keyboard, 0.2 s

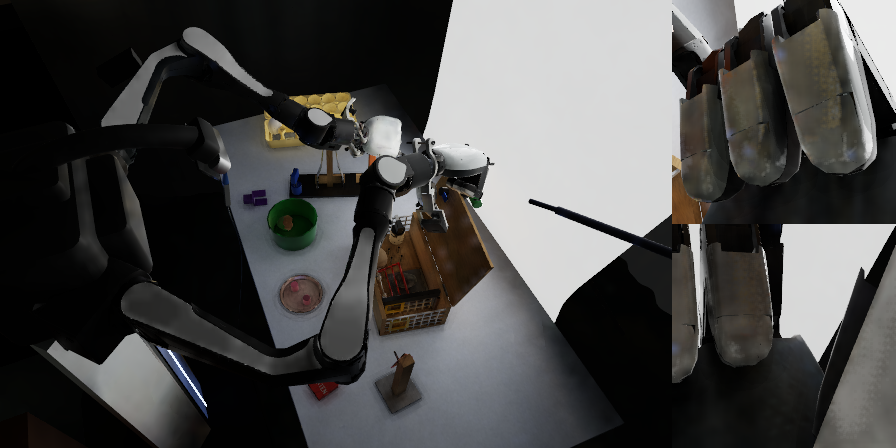R 224 754 622, 3 96 28, -84 18 -52, 58, tips 32 114 70, 34 31 78, 22 72 5, 35 72 -11, 51 70 -24. L 91 886 900, -1 100 9, 100 0 2, 34, tips 37 -102 73, 37 -42 74, 19 -71 12, 34 -70 -2, 41 -78 -26. Camera 1023, 0 80 60, 100 0 0

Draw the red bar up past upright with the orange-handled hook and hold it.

R> a18 f2 w1 k4 q5 l5 z9 thumb 0 1 0 index 0 -1 0 L> z6
